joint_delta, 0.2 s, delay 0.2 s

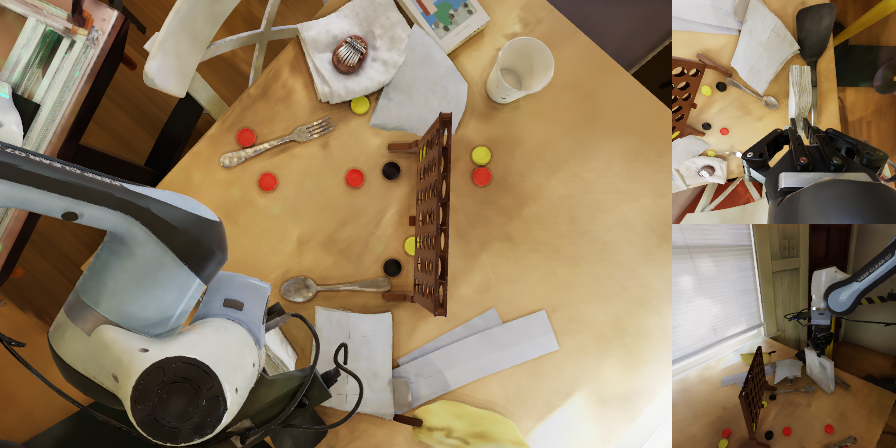R joints -9 13 2 -121 -1 133 -152, 564 -72 179, -1 1 -100, -55 -83 0, 18. Camera 626 81 921, -2 4 -100, 91 42 0

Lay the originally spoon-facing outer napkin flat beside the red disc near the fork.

R500520499505497519501482
